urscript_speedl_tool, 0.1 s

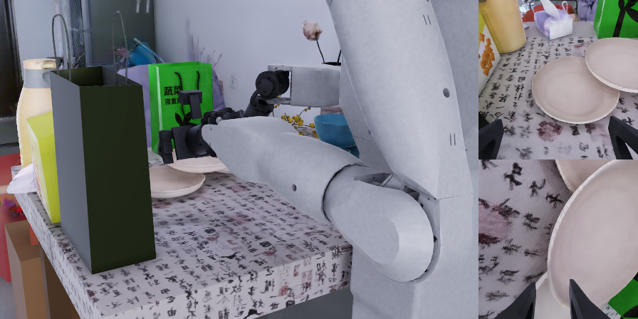R -8 377 1332, -43 87 25, -76 -49 43, 28. L -126 307 1116, -50 36 79, 85 2 53, 89. Camera 461, 0 29 96, 100 0 0

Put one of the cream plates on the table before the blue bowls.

speedl(in_tool([-0.012, 0.008, 0.068, 0.00, 0.00, 0.00]), a=5) # right
rq_move(175) # right
speedl(in_tool([0.000, 0.000, 0.000, 0.00, 0.00, 0.00]), a=5) # left
rq_move(3) # left
